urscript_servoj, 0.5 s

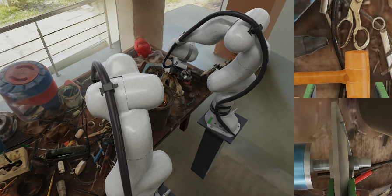R joints -39 -19 40 -160 60 125 134, 341 -248 135, -1 55 -83, -3 83 55, 15. L joints -17 6 -17 -129 20 125 -137, 440 112 164, 4 27 -96, 100 2 4, 65. Camera -222 543 1056, 47 -50 -73, -73 -69 0
servoj([-0.6870, -0.3238, 0.6952, -2.8007, 1.0436, 2.1788, 2.3346]) # right
rq_move(213) # right
servoj([-0.3001, 0.0964, -0.3021, -2.2476, 0.3454, 2.1781, -2.3910]) # left
rq_move(72) # left

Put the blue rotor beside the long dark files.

servoj([-0.6861, -0.3208, 0.6910, -2.8000, 1.0420, 2.1732, 2.3331]) # right
rq_move(143) # right
rq_move(74) # left
